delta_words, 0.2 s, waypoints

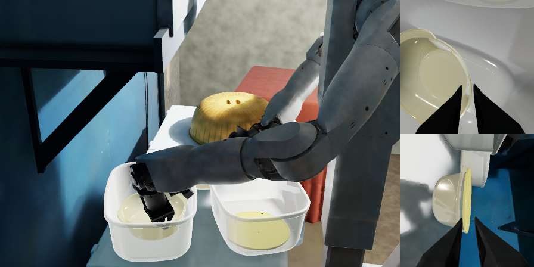R 90 826 1600, -81 15 -57, -12 -99 -9, 25. L -105 845 1178, 17 95 26, 41 17 -89, 23. Camera 916, 0 43 90, 100 0 0

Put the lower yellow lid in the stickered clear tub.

R left 8 up 4 near 4 tipright 1 close 25 L up 60 cw 1 open 1
